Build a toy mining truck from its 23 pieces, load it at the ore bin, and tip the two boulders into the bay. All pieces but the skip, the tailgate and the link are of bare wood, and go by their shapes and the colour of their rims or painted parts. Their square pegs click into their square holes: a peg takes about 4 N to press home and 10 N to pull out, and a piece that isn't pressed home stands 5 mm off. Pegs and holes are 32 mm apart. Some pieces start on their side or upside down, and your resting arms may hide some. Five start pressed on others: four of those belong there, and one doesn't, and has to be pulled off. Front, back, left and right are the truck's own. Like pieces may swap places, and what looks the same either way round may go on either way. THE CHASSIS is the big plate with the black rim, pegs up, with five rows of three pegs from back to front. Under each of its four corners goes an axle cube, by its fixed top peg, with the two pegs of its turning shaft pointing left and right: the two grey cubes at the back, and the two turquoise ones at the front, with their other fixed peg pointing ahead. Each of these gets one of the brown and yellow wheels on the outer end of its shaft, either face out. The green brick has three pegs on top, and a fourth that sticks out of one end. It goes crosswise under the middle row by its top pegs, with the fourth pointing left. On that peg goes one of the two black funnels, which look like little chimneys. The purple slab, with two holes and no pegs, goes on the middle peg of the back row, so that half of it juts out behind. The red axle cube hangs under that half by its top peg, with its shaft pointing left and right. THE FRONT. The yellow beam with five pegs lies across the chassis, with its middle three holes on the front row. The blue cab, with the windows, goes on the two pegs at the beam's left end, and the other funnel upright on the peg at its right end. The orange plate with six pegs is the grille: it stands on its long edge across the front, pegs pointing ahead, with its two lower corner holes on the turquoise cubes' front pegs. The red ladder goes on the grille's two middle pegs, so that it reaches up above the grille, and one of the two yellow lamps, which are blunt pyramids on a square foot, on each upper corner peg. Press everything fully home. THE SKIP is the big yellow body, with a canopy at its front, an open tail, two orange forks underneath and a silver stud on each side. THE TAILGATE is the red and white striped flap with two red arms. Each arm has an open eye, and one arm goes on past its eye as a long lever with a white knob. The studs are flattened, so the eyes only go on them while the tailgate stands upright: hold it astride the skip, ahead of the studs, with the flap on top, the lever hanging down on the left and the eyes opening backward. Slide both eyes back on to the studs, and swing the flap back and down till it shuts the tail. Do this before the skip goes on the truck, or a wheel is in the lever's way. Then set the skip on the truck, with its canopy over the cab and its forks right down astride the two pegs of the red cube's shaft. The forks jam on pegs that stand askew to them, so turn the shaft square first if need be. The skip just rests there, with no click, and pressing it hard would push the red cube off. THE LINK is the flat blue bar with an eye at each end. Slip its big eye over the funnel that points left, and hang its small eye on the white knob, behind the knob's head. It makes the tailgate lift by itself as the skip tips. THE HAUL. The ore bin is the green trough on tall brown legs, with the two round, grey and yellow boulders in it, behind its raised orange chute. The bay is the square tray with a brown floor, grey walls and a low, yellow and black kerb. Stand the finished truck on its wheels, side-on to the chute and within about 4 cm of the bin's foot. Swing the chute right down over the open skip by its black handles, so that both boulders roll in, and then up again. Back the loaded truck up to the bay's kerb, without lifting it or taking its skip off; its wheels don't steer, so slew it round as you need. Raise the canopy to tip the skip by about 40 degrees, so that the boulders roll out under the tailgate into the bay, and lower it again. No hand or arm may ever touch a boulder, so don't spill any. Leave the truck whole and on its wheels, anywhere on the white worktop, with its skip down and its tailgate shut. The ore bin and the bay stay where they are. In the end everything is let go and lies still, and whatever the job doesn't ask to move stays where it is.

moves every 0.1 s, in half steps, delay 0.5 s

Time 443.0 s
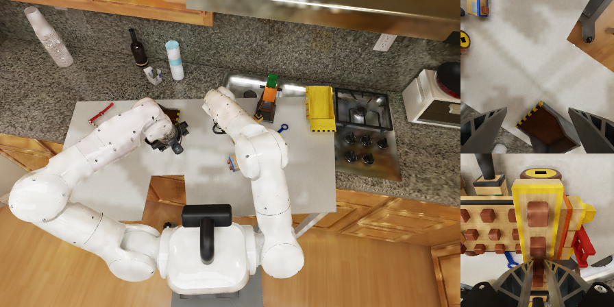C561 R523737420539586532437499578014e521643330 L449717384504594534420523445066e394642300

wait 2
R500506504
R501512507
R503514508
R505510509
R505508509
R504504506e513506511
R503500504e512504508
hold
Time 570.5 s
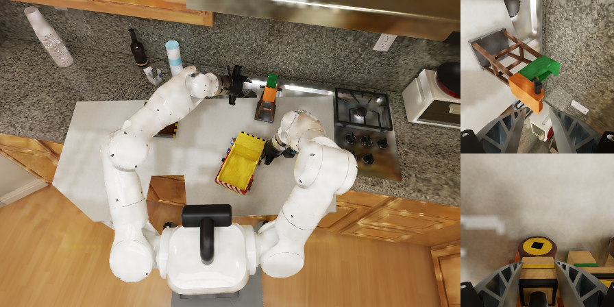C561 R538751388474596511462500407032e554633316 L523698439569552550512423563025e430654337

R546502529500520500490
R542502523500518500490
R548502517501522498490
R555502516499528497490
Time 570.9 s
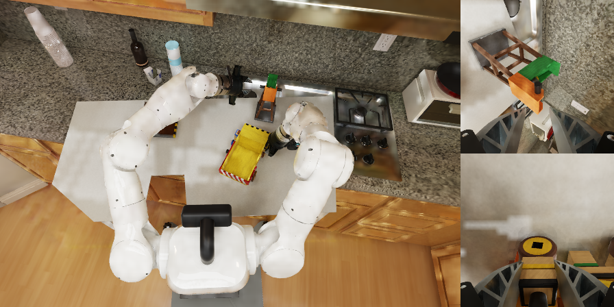C561 R543750397474596512458500409032e556637322 L523698439569552550512423563025e430654337

R562502510499532497490e502502501
R561500508501532498490
R562502501499532497490
R560502496498534499490
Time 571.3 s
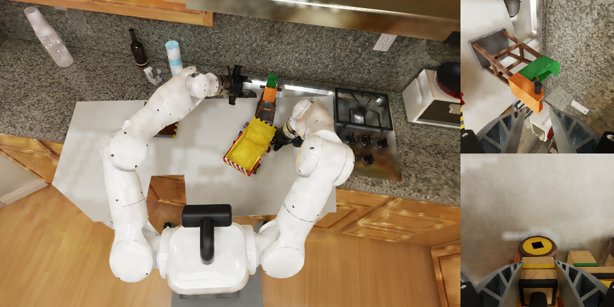C561 R551750403476596516446500416032e558639324 L523698439569552550512423563025e430654337

R561502494500534500490
R559502489501534498490
R548500488499530497490
R542502487498524499490
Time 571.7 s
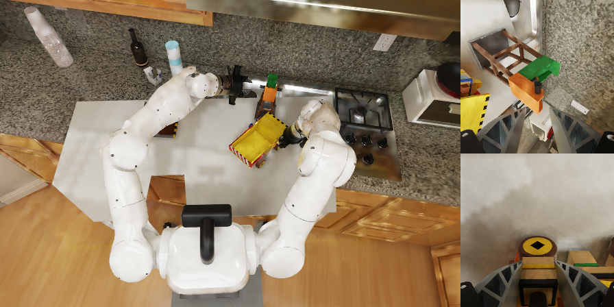C561 R562750405480596521429500429032e559640324 L523698439569552550512423563025e430654337

R546502487500528500490
R554500482500534500490
R552502476498534499490
R546502474498534499490
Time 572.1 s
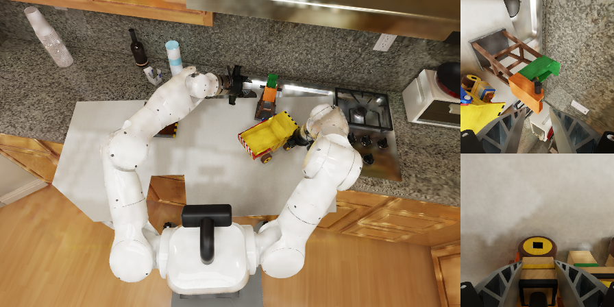C561 R573750405486596525414501448032e562639321 L523698439569552550512423563025e430654337

R521502475498528499490
R499500475498524499490
R461502481498524499490
R437502487500526500490
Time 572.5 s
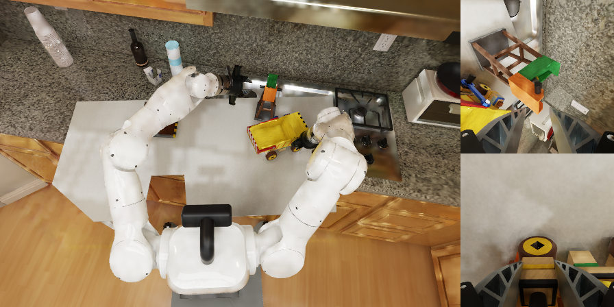C561 R582750402491596527405500467032e563638319 L523698439569552550512423563025e430654337

R442502491500516500490
R450502493500514500490
R449500495500518500490
R445502498500518500490
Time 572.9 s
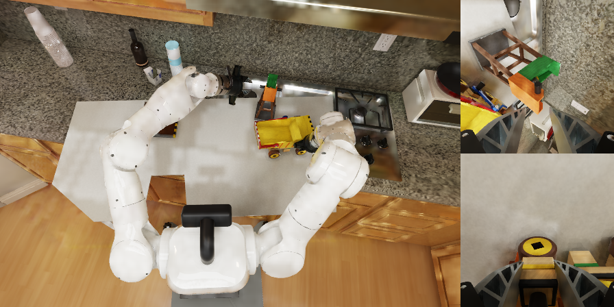C561 R585751398496596528401500485032e562635316 L523698439569552550512423563025e430654337

R453502499498516499490
R463502498498512499490
R480502499
R487500500501506498490
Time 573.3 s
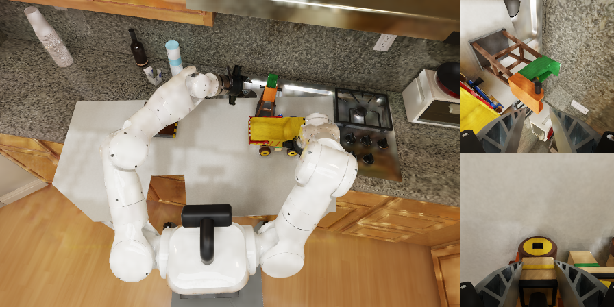C561 R573751396501596528400500502032e553632315 L523698439569552550512423563025e430654337

R487500500501508498490
R484500501
R486500502500504500490
R487502500500506500490
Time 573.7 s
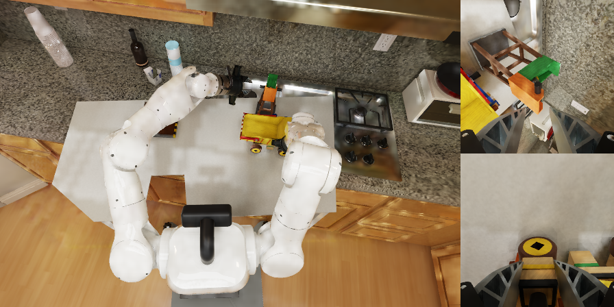C561 R565751396504596528401500512032e546630315 L523698439569552550512423563025e430654337

R487500500501506498490
R486500502501506498490
R493500501
R499500502
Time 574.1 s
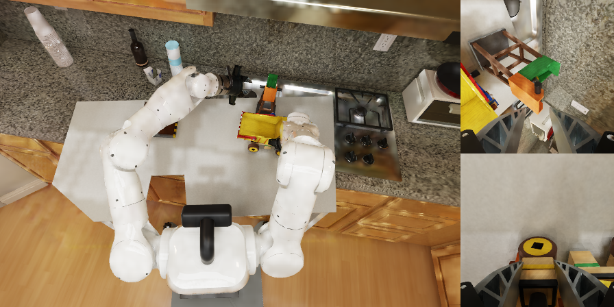C561 R561751396505596528401500516032e542630315 L523698439569552550512423563025e430654337

hold
hold
hold
hold
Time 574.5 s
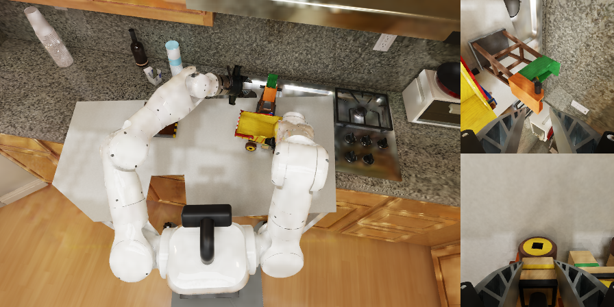C561 R558751396506596527402500520032e539630315 L523698439569552550512423563025e430654337

hold
hold
hold
hold
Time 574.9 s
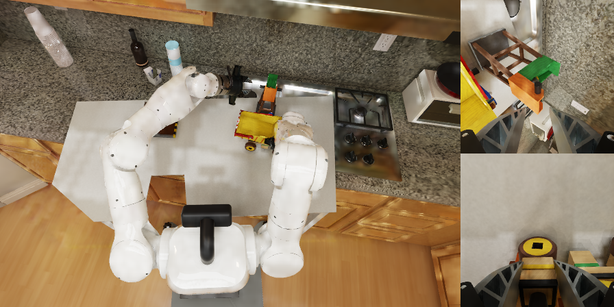C561 R558751396506596527402500521032e539630315 L523698439569552550512423563025e430654337

hold
hold
hold
hold
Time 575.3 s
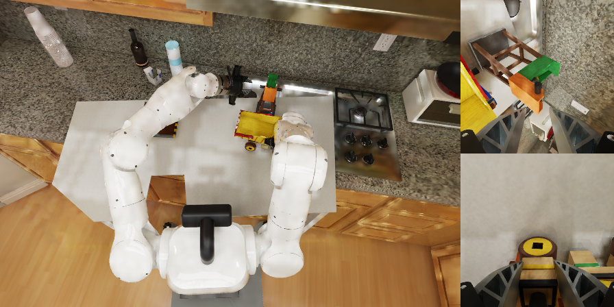C561 R558751396506596527402501521032e538630315 L523698439569552550512423563025e430654337

hold
hold
hold
hold
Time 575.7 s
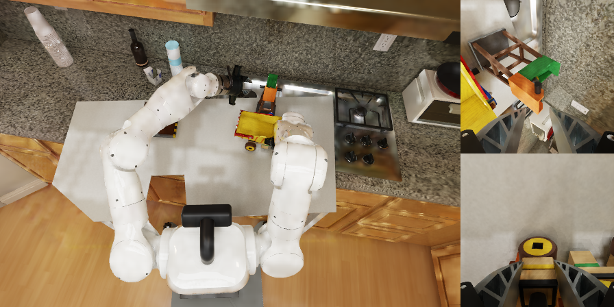C561 R558751396507596527402501521032e538630315 L523698439569552550512423563025e430654337

hold
hold
hold
hold
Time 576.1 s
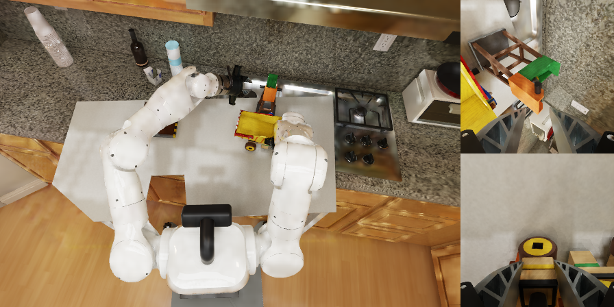C561 R558751396507596527402501521032e538630315 L523698439569552550512423563025e430654337

hold
hold
hold
hold
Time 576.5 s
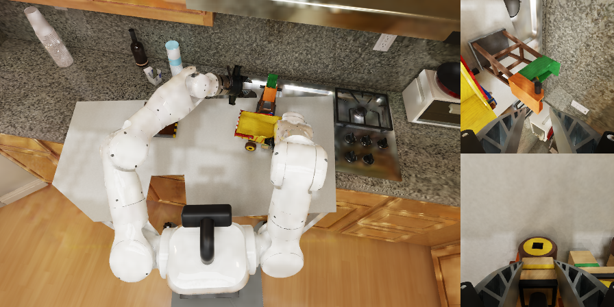C561 R558751396507596527402501521032e538630315 L523698439569552550512423563025e430654337

hold
hold
hold
hold
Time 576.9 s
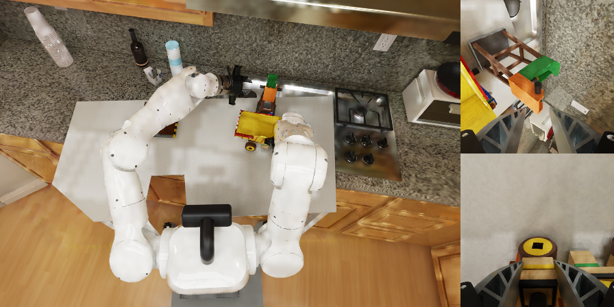C561 R558751396507596527402501521032e538630315 L523698439569552550512423563025e430654337

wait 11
R501500503 L504504504
R502500505 L510508507
R501500507 L512510508
R500500509 L512508508
R502500510 L512508508
R503500508 L513508506
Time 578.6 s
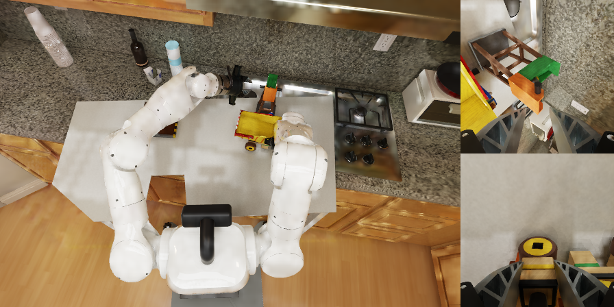C561 R558751396507596527402501521032e538630315 L523698439569552550512423563025e430654337

R502500505 L509506504
L505502503
hold
hold
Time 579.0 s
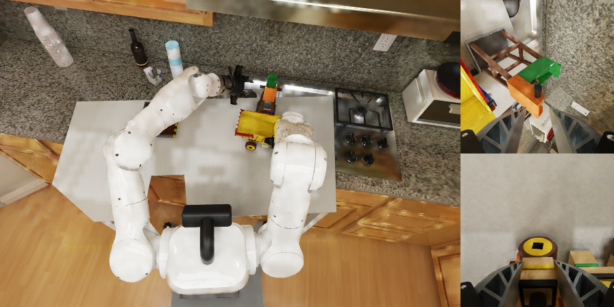C561 R558751398507596528402501521032e538630316 L525700441569552550512423563025e432656338

hold
hold
hold
hold
